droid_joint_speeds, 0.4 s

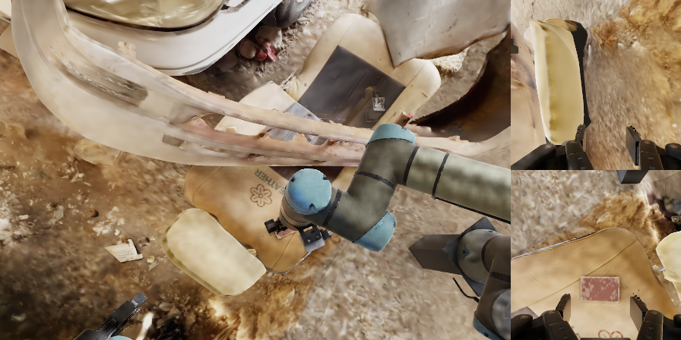R joints 119 -76 102 -113 -83 41, 387 81 524, -11 10 -99, 20 98 8, 65. L joints 116 -81 113 -114 -134 15, 438 486 549, 19 -67 -72, -19 69 -70, 46. Camera 407 172 1433, 15 -10 -98, -57 -82 0

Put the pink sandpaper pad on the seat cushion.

[0.00, 0.12, 0.07, -0.19, 0.02, 0.03, 0.11, 0.00, 0.00, 0.00, 0.00, 0.00, 0.00, 0.48]
